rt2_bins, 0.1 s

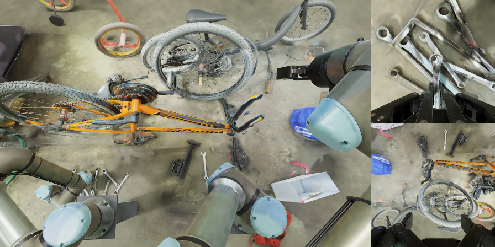R 376 -364 985, 46 2 -89, 0 100 3, 87. L 106 674 43, -1 0 -100, -50 -87 0, 11. Camera 73 -46 1471, 33 -2 -94, -3 -100 1

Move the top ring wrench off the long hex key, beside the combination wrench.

0 128 128 128 128 128 128 0 125 130 127 128 128 128 254
